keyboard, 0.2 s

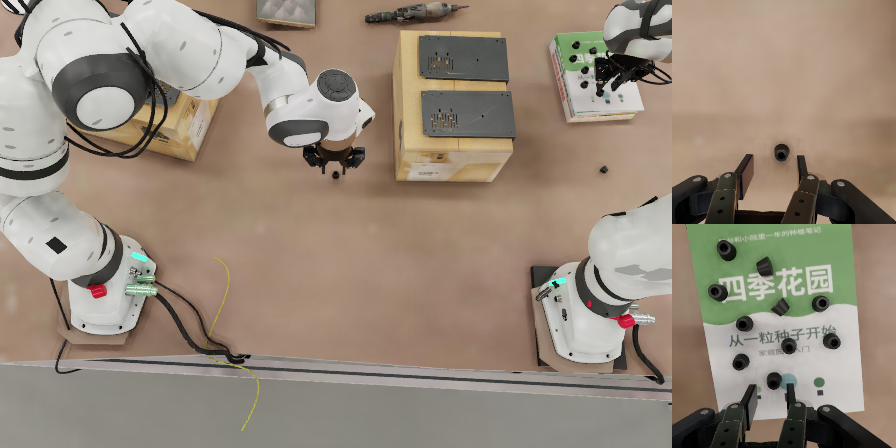R 672 1112 745, 0 100 -1, 100 0 -3, 32. L 7 1164 543, 0 100 0, 100 0 -3, 45. Camera 1205, 1 94 33, 100 -1 0

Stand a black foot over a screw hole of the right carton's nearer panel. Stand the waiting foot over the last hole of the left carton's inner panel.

R> f6 L> f6 x1
